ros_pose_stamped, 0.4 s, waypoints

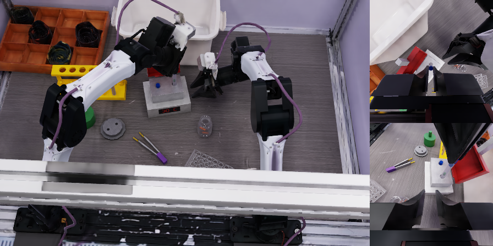R 408 -87 107, -13 93 -33, 97 18 13, 30. L 438 -24 178, 53 -44 -72, -63 -77 0, 11. Camera -391 -88 1284, 50 2 -87, 5 -100 0
right_pose: {position: {x: 0.4078, y: -0.0867, z: 0.1066}, orientation: {x: -0.492, y: -0.651, z: -0.409, w: 0.409}}
right_gripper: {position: 0.0298}
left_pose: {position: {x: 0.4381, y: -0.0245, z: 0.1783}, orientation: {x: 0.873, y: -0.312, z: 0.352, w: 0.127}}
left_gripper: {position: 0.0111}

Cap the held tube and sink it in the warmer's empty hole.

right_pose: {position: {x: 0.4073, y: -0.0873, z: 0.1071}, orientation: {x: -0.495, y: -0.650, z: -0.407, w: 0.408}}
right_gripper: {position: 0.0303}
left_pose: {position: {x: 0.4365, y: -0.0233, z: 0.1611}, orientation: {x: 0.873, y: -0.312, z: 0.352, w: 0.127}}
left_gripper: {position: 0.0000}
